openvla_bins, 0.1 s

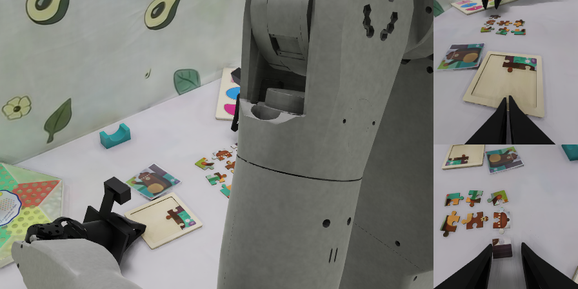R 53 -30 1340, -59 80 6, -53 -45 72, 38. L -140 153 1130, 61 -4 79, 73 43 -54, 3. Camera 823, 0 -80 -61

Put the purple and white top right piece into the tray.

130 127 130 128 127 128 109 128 128 128 128 128 128 11
